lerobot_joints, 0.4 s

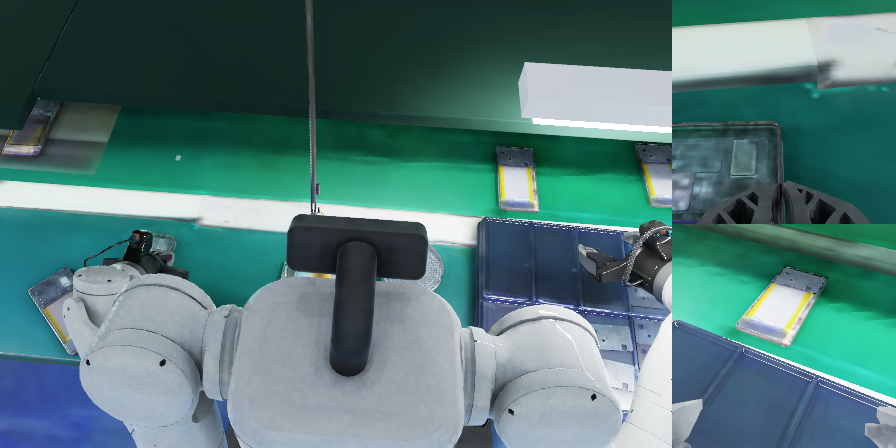R joints -110 -67 138 -114 -2 37 70, 364 -407 145, 76 31 -57, 39 -92 2, 79. L joints 110 -96 -129 -120 26 36 -57, 341 363 31, 75 -5 -66, -8 -100 -2, 1. Camera -246 -12 1044, 56 5 -83, 10 -100 0
{"right_j1.pos": -109.8, "right_j2.pos": -66.7, "right_j3.pos": 138.2, "right_j4.pos": -113.6, "right_j5.pos": -1.7, "right_j6.pos": 36.8, "right_j7.pos": 70.4, "right_grip.pos": 100, "left_j1.pos": 109.9, "left_j2.pos": -95.7, "left_j3.pos": -129.2, "left_j4.pos": -120.3, "left_j5.pos": 25.8, "left_j6.pos": 36.4, "left_j7.pos": -56.8, "left_grip.pos": 2}

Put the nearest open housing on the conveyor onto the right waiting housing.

{"right_j1.pos": -109.8, "right_j2.pos": -66.7, "right_j3.pos": 138.2, "right_j4.pos": -113.6, "right_j5.pos": -1.7, "right_j6.pos": 36.8, "right_j7.pos": 70.4, "right_grip.pos": 100, "left_j1.pos": 109.8, "left_j2.pos": -95.8, "left_j3.pos": -129.2, "left_j4.pos": -119.6, "left_j5.pos": 25.8, "left_j6.pos": 35.9, "left_j7.pos": -56.6, "left_grip.pos": 0}
